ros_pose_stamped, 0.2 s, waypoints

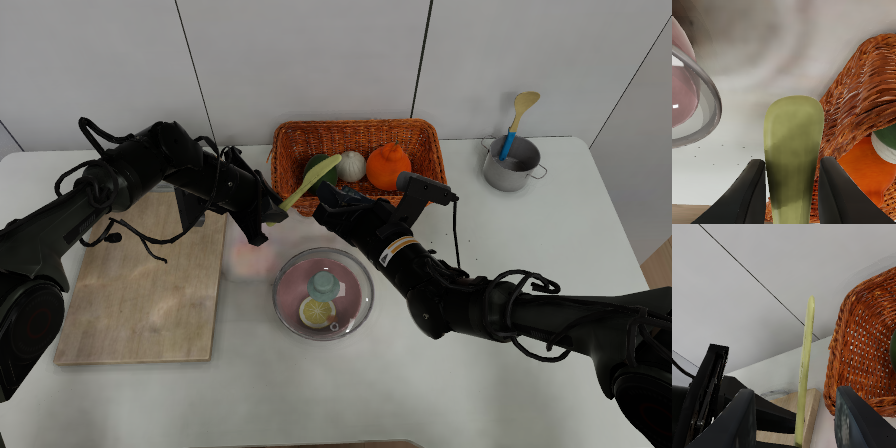R 413 -34 217, 86 48 -19, 24 -70 -67, 34. L 446 60 138, 19 -54 -82, 96 26 5, 22. Camera 11 -11 750, 55 -3 -84, -5 -100 0
right_pose: {position: {x: 0.4133, y: -0.0343, z: 0.2165}, orientation: {x: -0.766, y: 0.094, z: -0.513, w: 0.375}}
right_gripper: {position: 0.0338}
left_pose: {position: {x: 0.4456, y: 0.0596, z: 0.1378}, orientation: {x: 0.584, y: 0.755, z: -0.162, w: 0.248}}
left_gripper: {position: 0.0218}

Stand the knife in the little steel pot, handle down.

right_pose: {position: {x: 0.4133, y: -0.0345, z: 0.2158}, orientation: {x: -0.767, y: 0.094, z: -0.514, w: 0.373}}
right_gripper: {position: 0.0340}
left_pose: {position: {x: 0.4466, y: 0.0512, z: 0.1469}, orientation: {x: 0.579, y: 0.753, z: -0.168, w: 0.264}}
left_gripper: {position: 0.0171}
